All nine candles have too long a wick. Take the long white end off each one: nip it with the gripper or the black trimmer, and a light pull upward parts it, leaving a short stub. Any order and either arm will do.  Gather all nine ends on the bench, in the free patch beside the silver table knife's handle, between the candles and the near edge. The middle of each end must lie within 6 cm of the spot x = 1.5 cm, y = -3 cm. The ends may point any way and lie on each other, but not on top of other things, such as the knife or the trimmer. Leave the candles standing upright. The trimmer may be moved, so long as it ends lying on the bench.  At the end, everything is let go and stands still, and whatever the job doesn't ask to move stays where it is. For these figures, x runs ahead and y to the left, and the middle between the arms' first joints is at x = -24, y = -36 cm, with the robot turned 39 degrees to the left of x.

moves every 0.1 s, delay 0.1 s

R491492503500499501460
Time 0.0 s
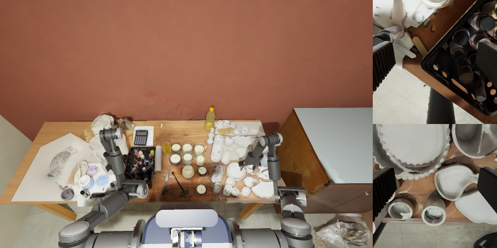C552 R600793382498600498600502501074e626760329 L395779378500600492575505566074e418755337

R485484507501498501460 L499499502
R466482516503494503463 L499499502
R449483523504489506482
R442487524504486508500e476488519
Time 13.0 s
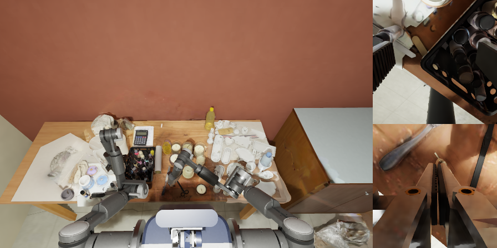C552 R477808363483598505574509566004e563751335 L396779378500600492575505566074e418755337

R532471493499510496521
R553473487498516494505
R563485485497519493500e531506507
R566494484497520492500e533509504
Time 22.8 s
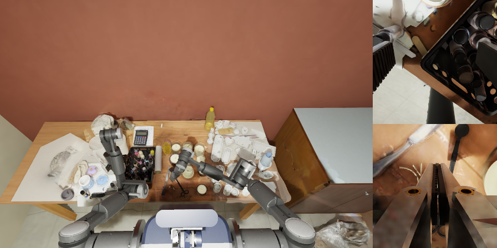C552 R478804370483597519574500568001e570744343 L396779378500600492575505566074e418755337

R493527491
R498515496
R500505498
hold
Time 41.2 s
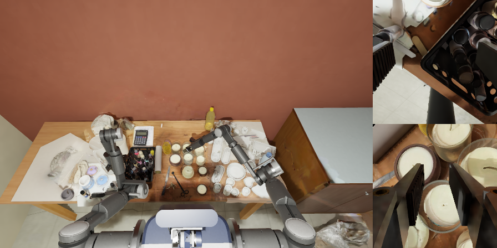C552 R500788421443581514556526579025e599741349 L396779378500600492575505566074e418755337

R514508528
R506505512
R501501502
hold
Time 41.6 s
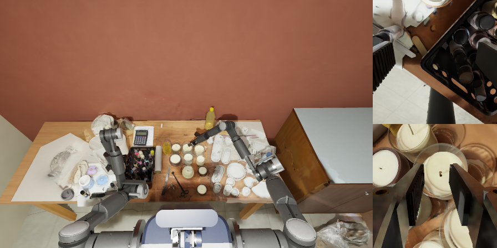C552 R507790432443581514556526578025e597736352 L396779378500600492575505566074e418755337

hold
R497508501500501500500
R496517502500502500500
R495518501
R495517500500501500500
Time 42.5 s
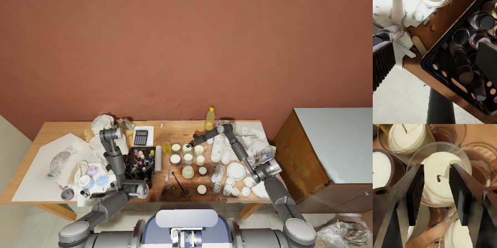C552 R504796433443580516558526577025e595739351 L396779378500600492575505566074e418755337

R501502500500500500475
R502503500500500500475
R501502500500500500486
hold
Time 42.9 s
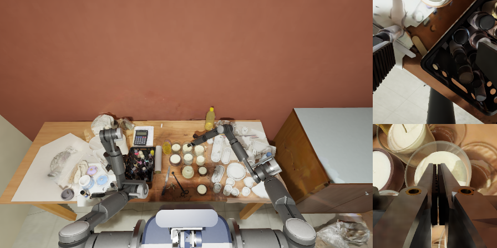C552 R504797433443580516558526577001e595739351 L396779378500600492575505566074e418755337

R500494500
R500489500
R501485500
R501481500
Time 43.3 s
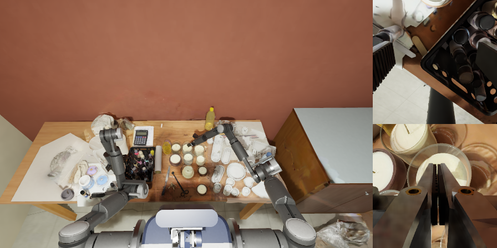C552 R504795432443581516558526578001e595738351 L396779378500600492575505566074e418755337

R500488502
R500496502
hold
hold
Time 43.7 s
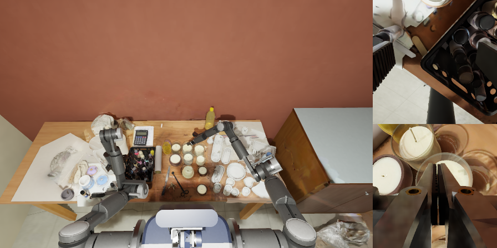C552 R503790432443580516557526578001e596737352 L396779378500600492575505566074e418755337

hold
R494496488
R488493476500501499500
R481497460501502498500
R474501447503503498500
R471506441504503498500
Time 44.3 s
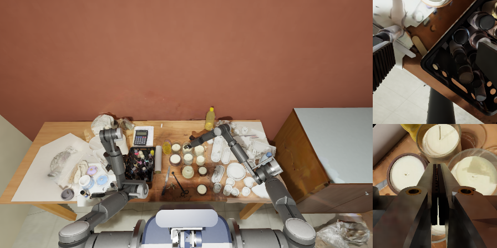C552 R496787420444581519561524575001e598742349 L396779378500600492575505566074e418755337

R471509440504503498500
R470512440504503497500e487528479
R469514439504504497500e480528478
R468517439503504499500
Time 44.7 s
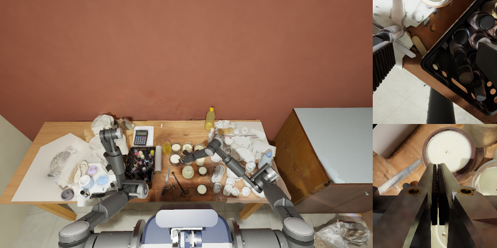C552 R487792397451582529568516571001e597753341 L396779378500600492575505566074e418755337

R469521440503503498500
R473528447503502498500
R473531450502501499500
R484529467
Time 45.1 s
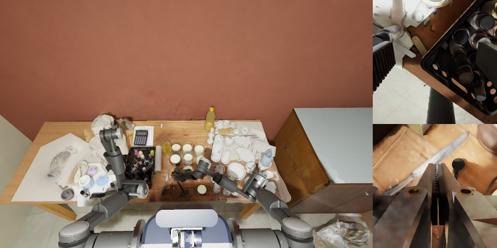C552 R476802375455582536573510568001e588762332 L396779378500600492575505566074e418755337

R490525481
R497514493
R500505497e502499502
Re502497504
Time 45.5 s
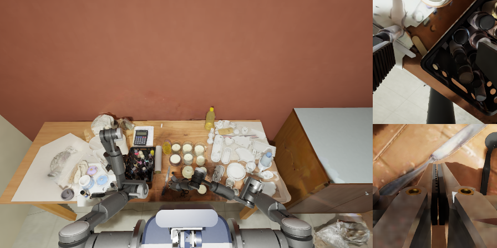C552 R472810367455582535573510568001e586766326 L396779378500600492575505566074e418755337

hold
hold
R501489504500500500526
R501478509500501500526
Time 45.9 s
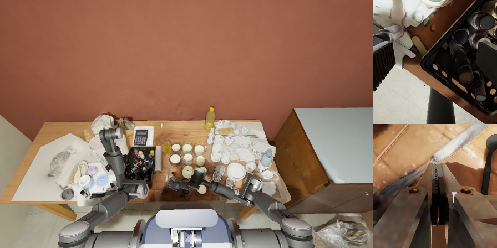C552 R472809367455582535573510568003e586765328 L396779378500600492575505566074e418755337

R503470529499502500521
R505467544499503500505
R507470556499506500500
R508477559498506499500
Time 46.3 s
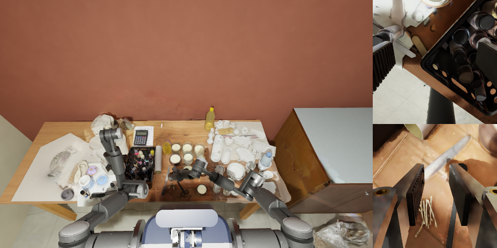C552 R474799381457583536576511565025e584758335 L396779378500600492575505566074e418755337

R508482560498506499500
R508484561498506499500
R509488561498506499500
R509491561498506500500
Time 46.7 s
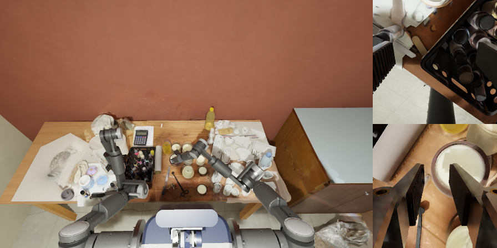C552 R478792406462585536581512558025e579748343 L396779378500600492575505566074e418755337

R507494556499505500500
R507496553499504499500
R505499538e489473512
R504501525
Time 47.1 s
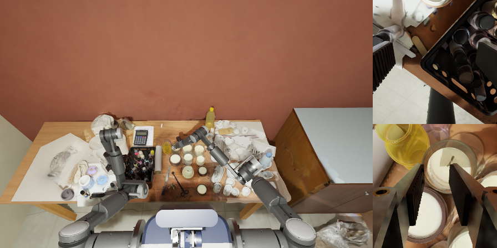C552 R481791429465586536584513552025e573737348 L396779378500600492575505566074e418755337

R502500513
R500501503
hold
hold
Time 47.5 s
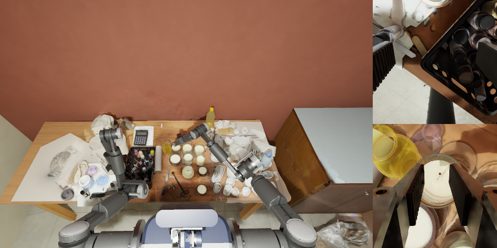C552 R482791433465586536585512552025e572733350 L396779378500600492575505566074e418755337

hold
R500509501
R500518502
R499520501
R498518501
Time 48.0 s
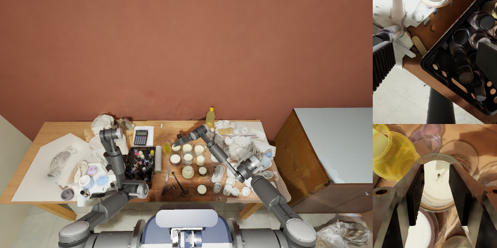C552 R481795434465586537584513552025e571734350 L396779378500600492575505566074e418755337

R498510500
R499503499
hold
hold
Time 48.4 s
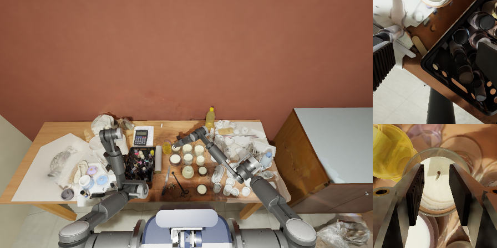C552 R481799434465586536584513552025e570734349 L396779378500600492575505566074e418755337

R501501501500500500475
R501501502500500500475
R500501501500500500487
hold
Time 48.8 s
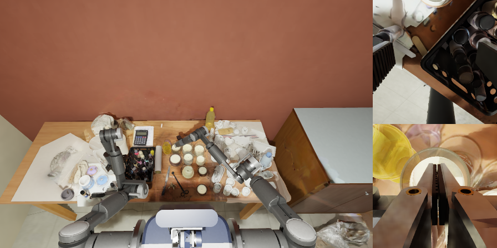C552 R481799435465586536584513552001e570734349 L396779378500600492575505566074e418755337

R500494500
R500488499
R500484500
R500481501
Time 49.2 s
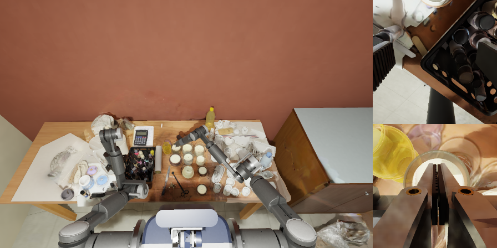C552 R481797434465586536584512553001e570733349 L396779378500600492575505566074e418755337

R500488501
R500497501
hold
Re503497502
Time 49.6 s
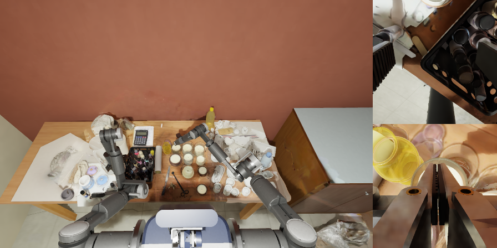C552 R480792435465586536584512553001e570732350 L396779378500600492575505566074e418755337

R499496488
R499492477
R496496458499499500500
R495502443498499499500
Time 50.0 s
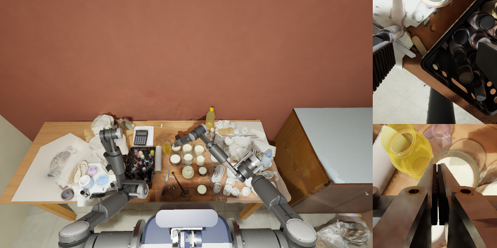C552 R479790427464586536584513553001e573734350 L396779378500600492575505566074e418755337

R495507439498499499500
R494510438497498499500
R493513437497498499500
R494516438497498499500
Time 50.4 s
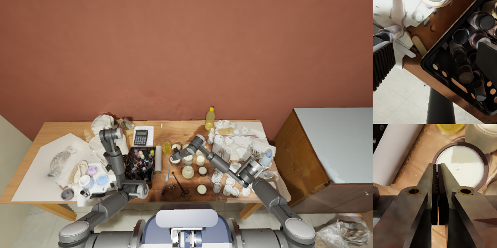C552 R477792401465588532584514553001e577744345 L396779378500600492575505566074e418755337

R493521439497498499500
R494524440497499499500
R494529445497498499500
R495534452498498499500
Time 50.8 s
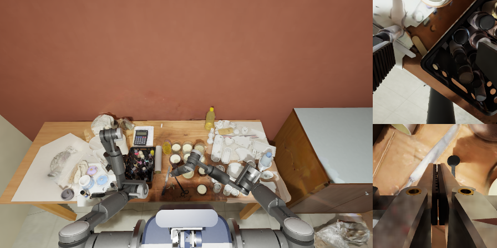C552 R476802377467590528584514553001e578753339 L396779378500600492575505566074e418755337

R498531470
R498525484
R500514494
R501505497
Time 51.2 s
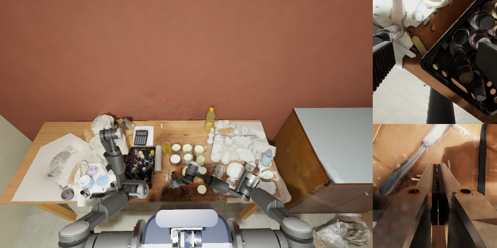C552 R474812366467590526583515554001e579759333 L396779378500600492575505566074e418755337

R501501500
hold
R500489500499500500540
R501479500499500500540
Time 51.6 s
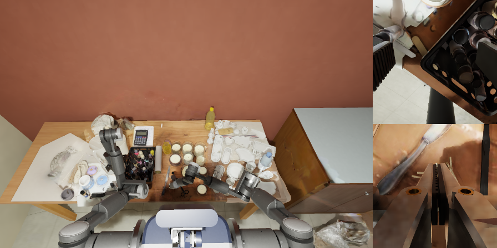C552 R475812365467591526583514554005e579759333 L396779378500600492575505566074e418755337

R507463501501501500540
R512450500501501501540
R518452501501500501534
R524459502501500500522
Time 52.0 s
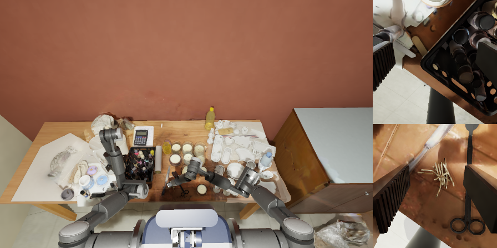C552 R478797364467591526583515554060e579754338 L396779378500600492575505566074e418755337

R521471502501500500509e516484516
R517482502e516486514
R510492503
R503498502
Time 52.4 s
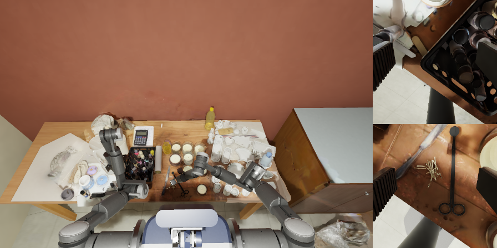C552 R486785364467591526583515554073e584749343 L396779378500600492575505566074e418755337

hold
hold
hold
hold
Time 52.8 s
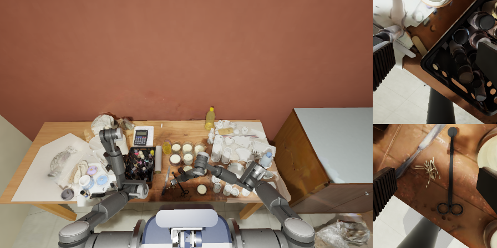C552 R486785365467591526583515554073e584748343 L396779378500600492575505566074e418755337

hold
hold
hold
hold
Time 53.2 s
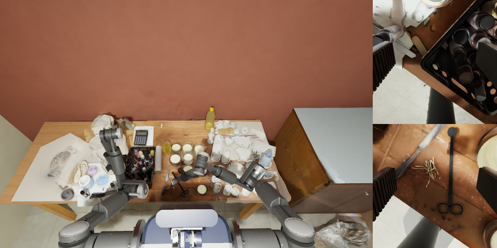C552 R486785365467591526583515554073e584748343 L396779378500600492575505566074e418755337

hold
hold
hold
hold
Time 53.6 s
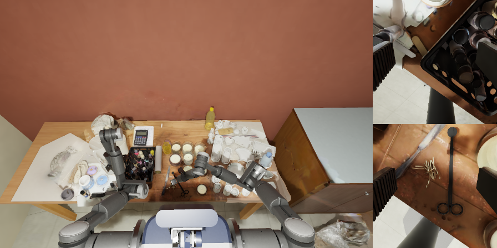C552 R486785365467591526583515554073e584748343 L396779378500600492575505566074e418755337

done
